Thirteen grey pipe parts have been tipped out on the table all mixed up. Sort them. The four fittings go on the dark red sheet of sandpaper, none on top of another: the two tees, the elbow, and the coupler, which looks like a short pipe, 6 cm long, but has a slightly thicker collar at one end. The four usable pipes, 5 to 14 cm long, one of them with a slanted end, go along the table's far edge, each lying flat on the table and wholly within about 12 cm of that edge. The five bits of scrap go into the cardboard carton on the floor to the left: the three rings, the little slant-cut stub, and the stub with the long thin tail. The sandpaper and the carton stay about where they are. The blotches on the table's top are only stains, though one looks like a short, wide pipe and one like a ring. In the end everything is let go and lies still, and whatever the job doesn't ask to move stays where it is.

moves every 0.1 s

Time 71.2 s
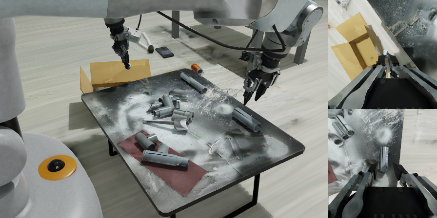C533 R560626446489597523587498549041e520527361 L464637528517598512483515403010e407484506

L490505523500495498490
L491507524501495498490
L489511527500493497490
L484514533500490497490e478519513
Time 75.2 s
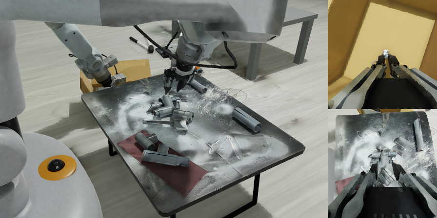C533 R503627462481586547591498541036e523526345 L450704571533590527552506415010e400564501

R500504497
R499503497
R499503497
R500503497
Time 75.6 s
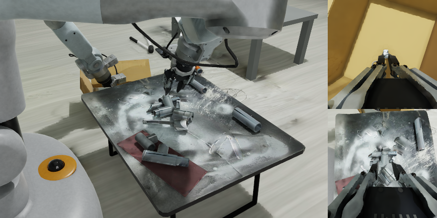C533 R503627461481587546591499541036e523525345 L450704571533590527552506415010e400564501

R500502499
hold
hold
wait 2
R498511505 L500500500500500499514
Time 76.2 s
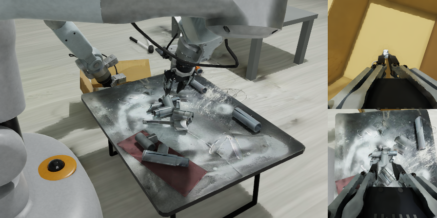C533 R503628461481587546592499540036e523526346 L450704571534590527552506415011e400564501

R495521511 L500500500500500499512
R492526511 L500499501500500500509
R494525510
R496520508e497502516 L499485499
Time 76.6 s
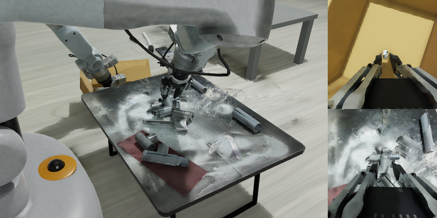C533 R501636466481586546591499540036e522530352 L450703571534590527552506415021e400562502

R496516506e498498515 L497473497499500501500
R500508502500500500474 L498466493497501503500
R501502500500500500474 L500468486496502504500
R501501499500500500481 L501467486497502504500
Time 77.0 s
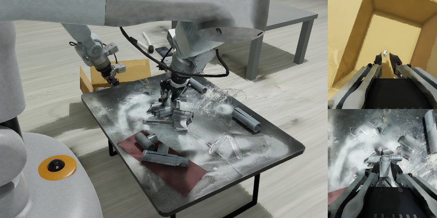C533 R500639468480586547591499541027e521529355 L450689570530592525551506414021e397544511

R501501498500500500484e500491504 L500467486497503504500
R500501498500500500484e500489505 L502467485496503504500e483466511
R501501498499500500484 L503467486497502504500e482469509
R499495499 L507466486497501502500
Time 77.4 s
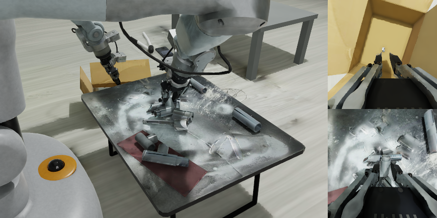C533 R500639467481586546592499540027e521527356 L450676566525595521548506413021e392529515

R499489500 L510467483497502503500
R499485501 L507468485497502504500
R500471501 L510461481496503505500
R499460500e502467496 L512454479496504506500
